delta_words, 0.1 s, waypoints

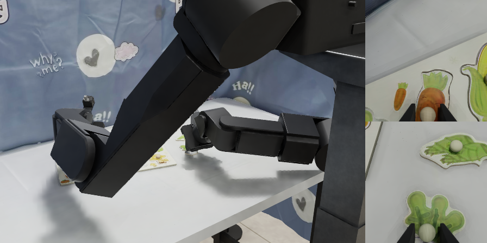R 24 495 1060, -31 71 63, 89 -1 45, 21. L -258 492 1065, 6 71 70, 100 0 -9, 21. Camera 510, 0 37 93, 100 0 0

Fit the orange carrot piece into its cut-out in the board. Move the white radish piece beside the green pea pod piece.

R left 5 up 15 away 5 ccw 1 close 1 L up 8 away 2 tipaway 0 close 2
